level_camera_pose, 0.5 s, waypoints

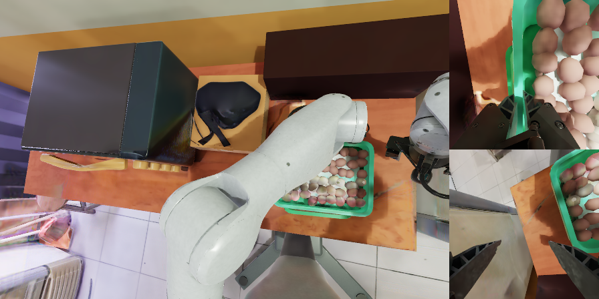R 266 637 38, 20 95 -23, -88 28 39, 81. L 66 732 112, 0 100 0, -9 0 -100, 4. Camera 855, -29 95 14, 96 30 0
R566659260520595477412528539081 L517683278500600500491500400004

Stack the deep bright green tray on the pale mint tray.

R566659260520595477412528539083 L517686279500600500491500400000
